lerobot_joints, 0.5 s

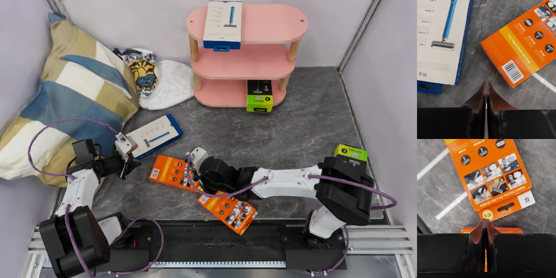R joints 67 90 47 1 9 12, 169 50 72, 43 61 -67, 79 -61 -6, 0. L joints 22 62 28 -27 53 57, 242 272 86, 56 -64 -52, -76 -65 -2, 0. Camera -175 -3 944, 51 3 -86, 0 -100 -3
{"right_j1.pos": 67.0, "right_j2.pos": 90.4, "right_j3.pos": 46.6, "right_j4.pos": 0.6, "right_j5.pos": 9.4, "right_j6.pos": 12.4, "right_grip.pos": 0, "left_j1.pos": 21.6, "left_j2.pos": 62.3, "left_j3.pos": 28.2, "left_j4.pos": -27.4, "left_j5.pos": 52.6, "left_j6.pos": 57.3, "left_grip.pos": 0}

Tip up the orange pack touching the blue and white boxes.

{"right_j1.pos": 67.6, "right_j2.pos": 90.5, "right_j3.pos": 48.9, "right_j4.pos": -2.2, "right_j5.pos": 11.7, "right_j6.pos": 10.8, "right_grip.pos": 0, "left_j1.pos": 21.7, "left_j2.pos": 62.0, "left_j3.pos": 26.9, "left_j4.pos": -29.9, "left_j5.pos": 55.2, "left_j6.pos": 60.8, "left_grip.pos": 0}
